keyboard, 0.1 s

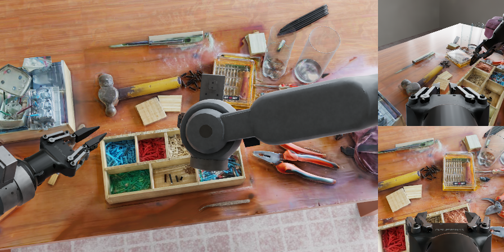R 44 899 350, 5 92 40, 99 -1 -10, 81. L -180 842 307, 60 49 63, 74 -3 -67, 20. Camera 986, 0 93 36, 100 0 0

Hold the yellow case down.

R> d12 f10 w15 i2 e3 z20 L> d15 f2 w19 i1 e4 x20
